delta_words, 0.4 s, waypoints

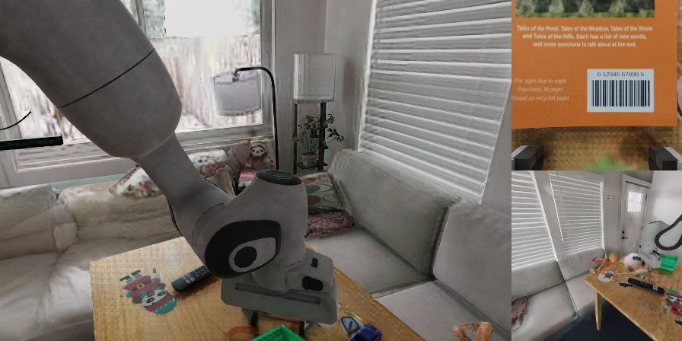R 32 460 442, 0 100 1, 97 0 -26, 77. Camera 474, -1 36 93, 100 2 0

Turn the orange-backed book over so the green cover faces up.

R away 2 tipaway 0 open 1
